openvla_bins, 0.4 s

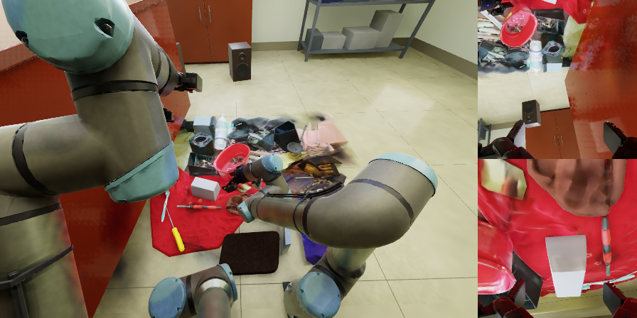R -59 112 923, -63 31 71, -37 68 -63, 88. L -159 -171 438, -12 -22 97, -99 -4 -13, 88. Camera 889, -2 -68 -73

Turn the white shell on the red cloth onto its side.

101 140 153 130 120 120 255 128 128 128 128 128 128 255
